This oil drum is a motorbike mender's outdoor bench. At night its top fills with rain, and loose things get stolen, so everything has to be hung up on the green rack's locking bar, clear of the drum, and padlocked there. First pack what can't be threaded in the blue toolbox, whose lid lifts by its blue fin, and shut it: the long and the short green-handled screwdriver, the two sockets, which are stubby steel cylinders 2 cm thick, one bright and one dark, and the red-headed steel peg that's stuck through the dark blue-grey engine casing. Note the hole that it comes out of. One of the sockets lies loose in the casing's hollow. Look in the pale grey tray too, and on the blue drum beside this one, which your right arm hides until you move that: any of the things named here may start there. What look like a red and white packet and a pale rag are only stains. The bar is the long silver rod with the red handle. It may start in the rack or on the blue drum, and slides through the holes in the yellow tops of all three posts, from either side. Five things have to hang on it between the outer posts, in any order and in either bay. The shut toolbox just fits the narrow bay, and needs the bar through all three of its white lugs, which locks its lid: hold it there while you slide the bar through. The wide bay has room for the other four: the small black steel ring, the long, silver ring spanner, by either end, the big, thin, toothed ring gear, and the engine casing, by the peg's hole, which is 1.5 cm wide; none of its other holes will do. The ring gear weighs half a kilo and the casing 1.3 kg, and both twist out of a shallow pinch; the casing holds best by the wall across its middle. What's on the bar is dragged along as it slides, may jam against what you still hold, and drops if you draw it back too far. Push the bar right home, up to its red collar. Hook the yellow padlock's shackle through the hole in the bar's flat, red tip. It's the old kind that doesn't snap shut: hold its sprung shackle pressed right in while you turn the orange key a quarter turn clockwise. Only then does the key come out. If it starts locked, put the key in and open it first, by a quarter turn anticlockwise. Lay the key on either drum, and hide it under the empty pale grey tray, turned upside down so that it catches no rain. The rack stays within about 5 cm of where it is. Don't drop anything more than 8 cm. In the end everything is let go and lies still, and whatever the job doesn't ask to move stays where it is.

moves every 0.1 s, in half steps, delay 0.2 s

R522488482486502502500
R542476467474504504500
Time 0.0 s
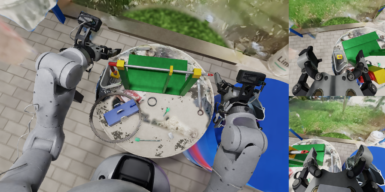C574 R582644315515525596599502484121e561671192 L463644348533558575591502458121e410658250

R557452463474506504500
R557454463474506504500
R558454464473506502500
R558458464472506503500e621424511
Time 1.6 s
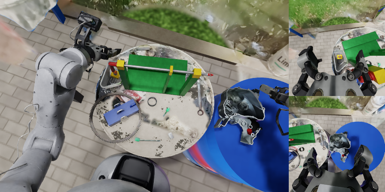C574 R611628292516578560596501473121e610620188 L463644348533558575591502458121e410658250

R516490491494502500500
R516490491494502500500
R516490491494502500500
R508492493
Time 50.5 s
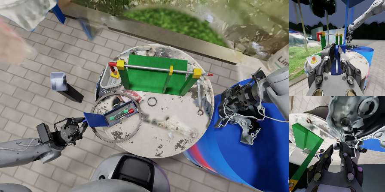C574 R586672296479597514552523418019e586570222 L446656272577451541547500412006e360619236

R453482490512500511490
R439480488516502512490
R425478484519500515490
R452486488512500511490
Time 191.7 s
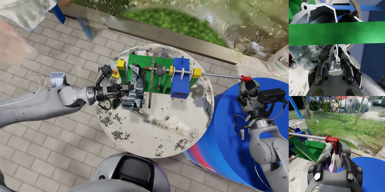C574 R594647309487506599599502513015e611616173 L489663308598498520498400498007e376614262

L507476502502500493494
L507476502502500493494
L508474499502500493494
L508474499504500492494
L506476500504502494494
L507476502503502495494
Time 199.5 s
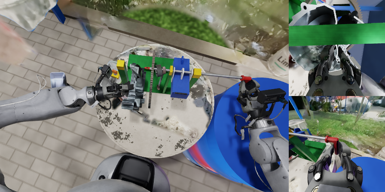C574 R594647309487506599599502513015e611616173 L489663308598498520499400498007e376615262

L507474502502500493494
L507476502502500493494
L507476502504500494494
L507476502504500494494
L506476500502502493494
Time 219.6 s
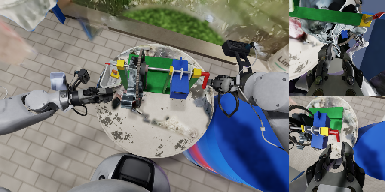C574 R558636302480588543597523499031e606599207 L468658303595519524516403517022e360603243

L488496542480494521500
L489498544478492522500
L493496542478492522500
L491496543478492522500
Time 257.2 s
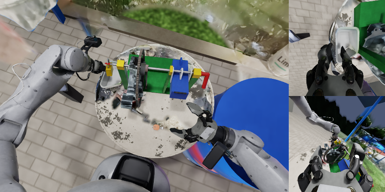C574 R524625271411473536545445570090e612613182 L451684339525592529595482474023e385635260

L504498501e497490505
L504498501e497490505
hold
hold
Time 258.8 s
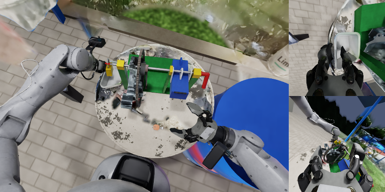C574 R524625271411473536545445570090e612613182 L454690342526592529595482474023e388635262

L507514502
L505514503
L505512503
L503508501
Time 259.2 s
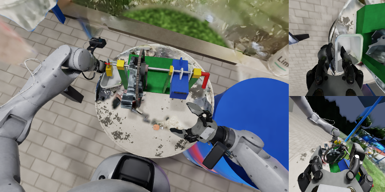C574 R524625271411473536545445570090e612613182 L454692343526592529595482474023e388635263

L502504499
hold
hold
hold
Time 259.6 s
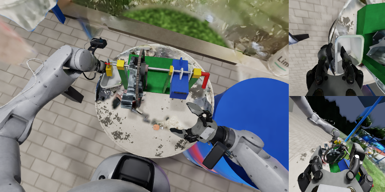C574 R524625271411473536545445570090e612613182 L454693343526592529595482474023e389635263

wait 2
L500500500500500500476
L500500500500500500476
L500500500500500500488
L500500500500500500492
L500500500500500500492
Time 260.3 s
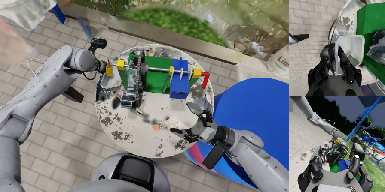C574 R524625271411473536545445570090e612613182 L454693343526592529595482474009e389635263

L500500500500500500492
L500460500
L500420500
L500434506
L500474506
hold
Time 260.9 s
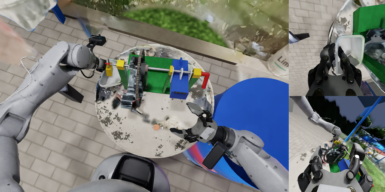C574 R524625271411473536545445570090e612613182 L455683343526592529595482473009e388633264

hold
R500500500500500500522 L489490478487498492492
R500500500500500500522 L479482456474496483492
R500500500500500500514 L471478457473492481492
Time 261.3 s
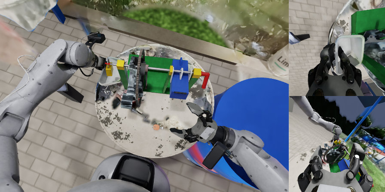C574 R524625271411473536545445570098e612613182 L454683341528593525594479474009e387632264

L473480456473492481492
L474480454472492480492e461472483
L473478454472492480492e458466482
L465480457474492483492
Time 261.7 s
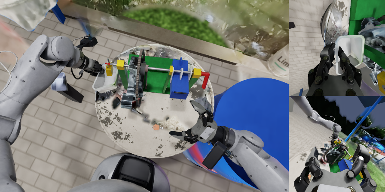C574 R524625271411473536545445570112e612613182 L451679330542591506590459485009e381630260

L471482455473492481492
R483500499 L472482452471492482492
R466500498 L472482452471492482492e468472479
R453500496 L476480453472492480492e466466479
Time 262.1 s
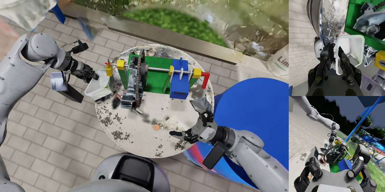C574 R523626271411473537545444570112e612613183 L445674320554584491584446500009e374625256

R453500496 L473482456473492481492
R452500495 L481478454473492481492
R454500494 L486476452471492482492
R454500494 L497472453471490482492
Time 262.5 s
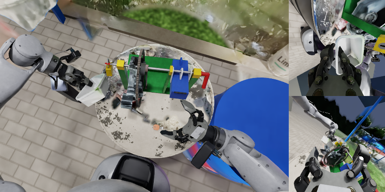C574 R515626271411473537545444570112e611614186 L441670310567571478574435516009e369621252

R453500496 L505470452473490481492e476468476
R452500495 L516466451474488483492e474464477
R452500495 L520464451472488486492
R456500495 L533462453474488485492
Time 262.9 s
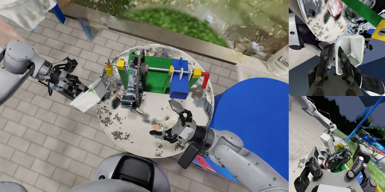C574 R506626271411473537545444570112e610616191 L443662300578555470563431536009e364617247

R460500494 L539462458477488487492
R469498495 L531470467484492490492
R469498495 L534470470484492490492
R467500496e490520516 L542464467482488489492
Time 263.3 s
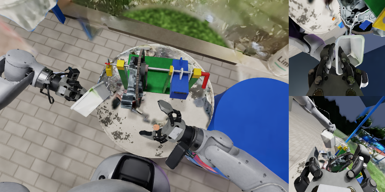C574 R499626271411473536545444570112e609618195 L450655292585542469552433552009e361613242

R469500495e492520513 L538468467484490490492
R470498497 L537468465482492491492
R468496498 L541466466480490490492
R470496497 L538468467484492490492
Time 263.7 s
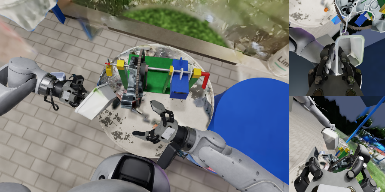C574 R493626271411473537545445570112e608620198 L459648286591531472542437565009e359609240

R480496496 L521482481492496496492
R485496499 L517486486492496496492
R486496502 L518482486492494494492
R486496502 L518484484492496494492
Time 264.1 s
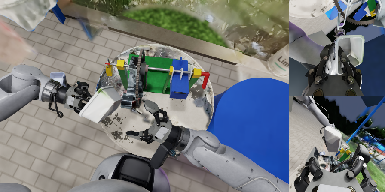C574 R489625271411473536545445570112e606621202 L464643282594524474535441573009e358606238

R488496502 L515488487493498498492
R490496501 L513490489495498497492
R492496501 L510490491497498497492
R492496502 L508492493497496497492
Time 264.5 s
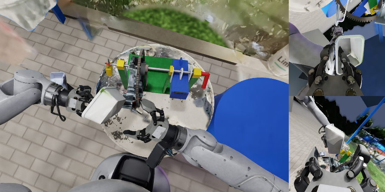C574 R487625271411473536545445570112e606622203 L468640279595520475532444576009e357604237

R492496502 L510492492495496497492
R492496502 L510492491
R494498502 L506494494
R496498501 L503498497
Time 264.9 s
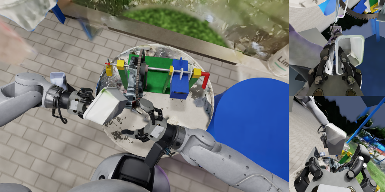C574 R486625272411473536545445570112e605622204 L470638277596517477529445579009e357603237

hold
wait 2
R483494506
R466490511501502502500
R461486510
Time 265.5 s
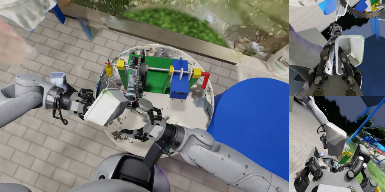C574 R485624273411473536545445570112e604622206 L470638277596517477529445578009e357603237

R465490507
R473492507
R484496503
R487496504
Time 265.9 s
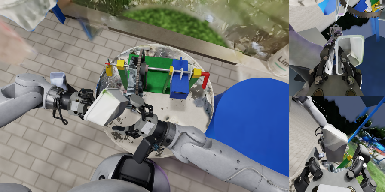C574 R478622275411472537546445570112e601624211 L470638277596517477529445578009e357603237

R487496506
R485494505
R487494504
R487494504
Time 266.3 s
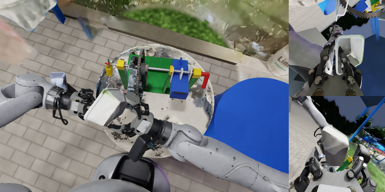C574 R475622276411472537546445570112e599624214 L470638277596517477529445578009e357603237

R487494504
R492496502
R496498499
hold
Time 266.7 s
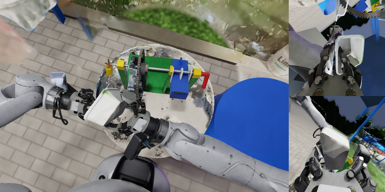C574 R473621277411472537546445570112e598624216 L470638277596517477529445578009e357603237

hold
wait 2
R500500500502502499460
R500500500502502499460
R499500498500500500460
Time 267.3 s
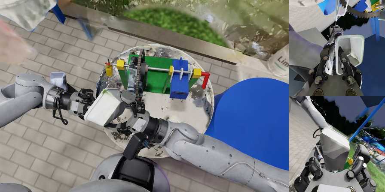C574 R473621277411472537546444569100e598624216 L470638277596517477529445578009e357603237

R500500500498500501460
R500500500500500500460
R500500500500500500460
hold
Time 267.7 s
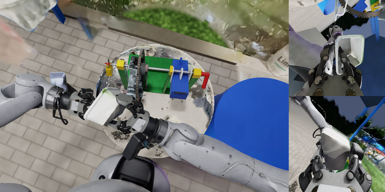C574 R473621277411472537546445569084e598624216 L470637277596517477529445578009e357603237

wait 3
L500500500497500499520
L500500500497500499520
L500500500499500498515
hold
L499498504
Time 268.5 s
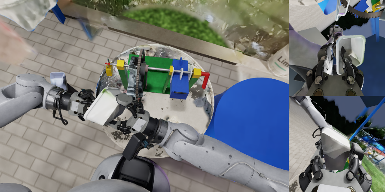C574 R473621277411472537546445569084e598624216 L470638276596517476529446579027e357603237

L500496506
L501496504
R528506489491500486490 L478492509
R554514478481500473490 L452488515
R565520481479502469490 L440492522
R560526485481502468490 L442492521
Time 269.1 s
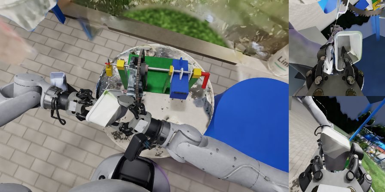C574 R477623274409484538540446574084e602621211 L466636277596516476529446579027e357600236

R552540492481502468490 L464496514
R544550498481502468490 L488500508
R540558500479502469490
R536556501479500469490 L499498504
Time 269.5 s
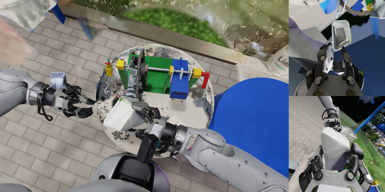C574 R488632272409512539529450582084e608612202 L458636279596517476529446579027e357593235

R536556501479500469490 L499498504
R537558503479502469490e501496497 L501496504
R536558501479500469490e499500504 L501496502
R534558500479500469490 L501496502
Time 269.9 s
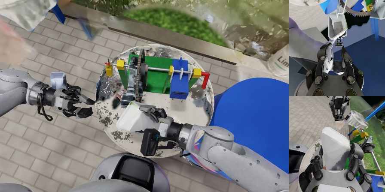C574 R495644272415539535518458589084e609609200 L458636280596517476529446579027e357593235

R532558502479500469490 L501496504
R532556500479500469490 L499498504
R532558500479500469490 L499498504
R531558498479498469490 L501496504
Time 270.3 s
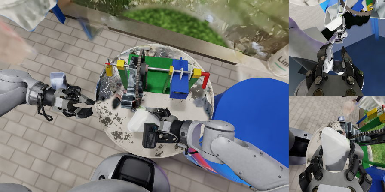C574 R502657272427562528510470595084e608608204 L458636279596517476529446579027e357593235

R527560500479500469490 L501496502
R521558501479500469490 L501496502
R515558499479498469490 L501496504
R512556498479498469490e463502560 L501498504
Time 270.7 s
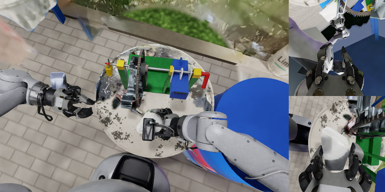C574 R509670272443581517505483598084e604605212 L458636279596517476529446579027e357593235

R508562498480498471490e460512559 L501498504
R501564497482498476490 L499496504
R499548496486498483490 L499496504
R499540496493500492490 L499498504
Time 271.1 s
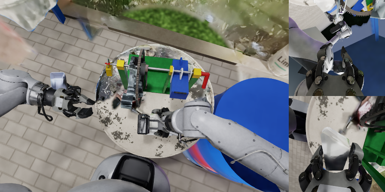C574 R511682272461592504503496600084e598606222 L458636279596517476529446579027e357593235

R499536498 L499498504
R501536496 L499496504
R499528498 L501496504
R501524497497500499490 L501496504
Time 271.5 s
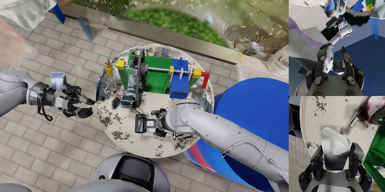C574 R511689272465594502503499600084e594608226 L458636279596517476529446579027e357593235

R501518497 L499496504
R499516498 L499496504
R499516498 L501496504
R499518498 L501496504
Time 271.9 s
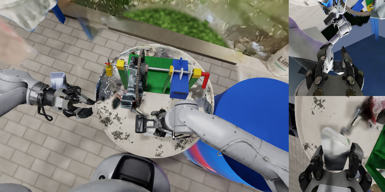C574 R511692272465594501503500600084e594610226 L458636279596517476529446579027e357593235

R501518497 L501496504
R501510496 L499496504
R501504496 L499496504
R499502498 L501498502
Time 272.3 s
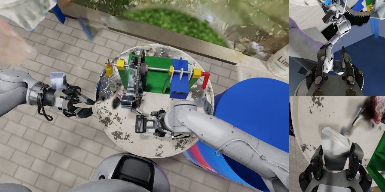C574 R511695272465594501503500600084e593611226 L458636280596517476529446579027e357593235

hold
L501496502
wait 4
R500500500500500500526
R500500500500500500526
R500500500500500500521
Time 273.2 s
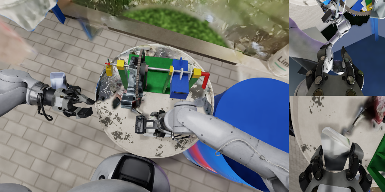C574 R511695271465594501503500600086e593611226 L458636280596516477529446579027e357593235

R500500500500500500505
hold
hold
hold
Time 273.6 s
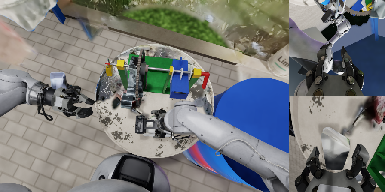C574 R511695271465594501503500600108e594610226 L458636280596516477529446579027e357593235

R504458499
R506416498
R536406495
R564422483
R573444478
R565456481
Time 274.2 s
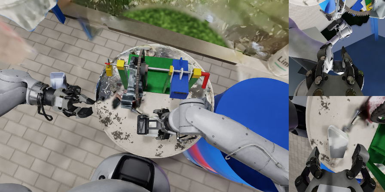C574 R517680268465594500502501600108e598604221 L458636280596516477529446579027e357593235

R558466483e532498443
R537478492e520504464
R527482491
R527484487
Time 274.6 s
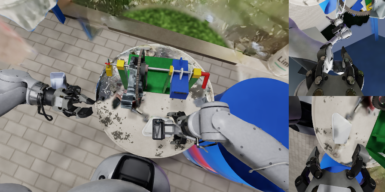C574 R528673265465594501503500600108e605601210 L458636280596516477529446579027e357593235

R529482491
R525484494
R520486496
R516490497
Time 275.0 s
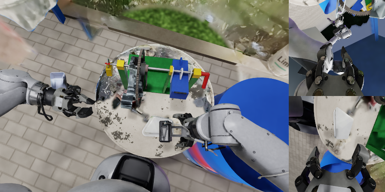C574 R532670263465594501503500600108e607601205 L458636280596516477529446579027e357593235

R513490496
R515490495
R515490495
R511492496
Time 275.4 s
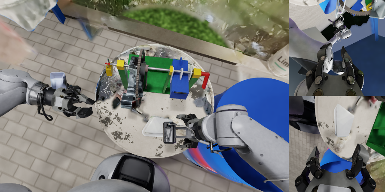C574 R535669262465594501503500600108e608600203 L458636280596516477529446579027e357593235

R506494498
R504498499
R503498501
hold
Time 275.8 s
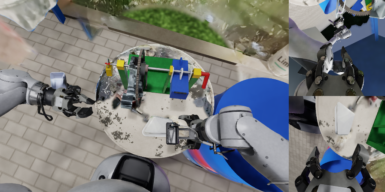C574 R537668261465594501503500600108e609600201 L458636280596516477529446579027e357593235

hold
hold
hold
hold
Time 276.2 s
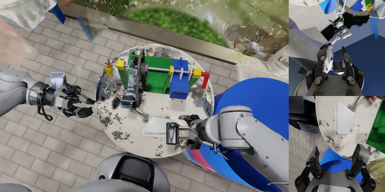C574 R537668261465594501503500600108e609600201 L458636280596516477529446579027e357593235

hold
hold
hold
hold
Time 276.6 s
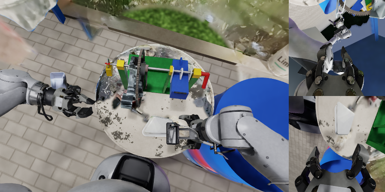C574 R537668261465594501503500600108e609600201 L458636280596516477529446579027e357593235

hold
hold
hold
hold
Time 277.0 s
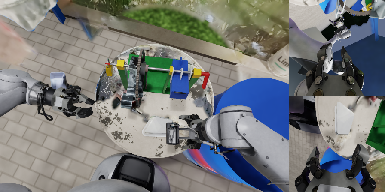C574 R537668261465594501503500600108e609600201 L458636280596516477529446579027e357593235

done
